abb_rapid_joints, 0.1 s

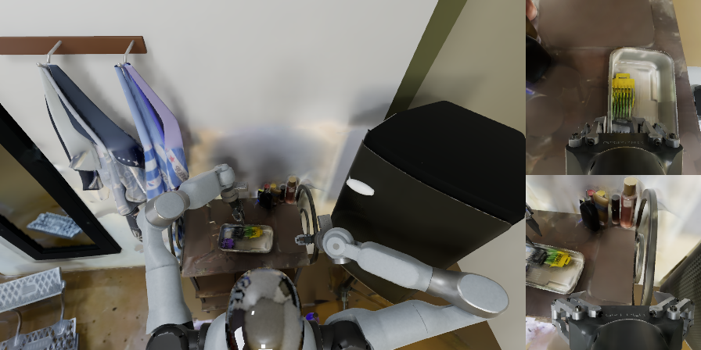R joints -107 -21 75 137 148 -28 56, 410 -212 228, 53 10 -84, 18 -98 -1, 102. L joints 142 73 -73 -60 -66 19 64, 559 58 100, -14 -28 -95, -99 5 14, 41. Camera -112 21 1235, 65 -4 -76, -3 -100 3
T_ROB_R: MoveAbsJ [-106.7,-21.0,75.1,137.0,148.2,-28.1,55.8], vmax, fine, tool0;
T_ROB_R: g_MoveTo 101.8;
T_ROB_L: MoveAbsJ [141.6,73.2,-73.1,-60.5,-66.2,19.3,64.3], vmax, fine, tool0;
T_ROB_L: g_MoveTo 41.1;

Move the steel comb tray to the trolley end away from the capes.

T_ROB_L: MoveAbsJ [142.4,75.0,-72.6,-57.4,-65.2,17.8,66.4], vmax, fine, tool0;
T_ROB_L: g_MoveTo 40.7;
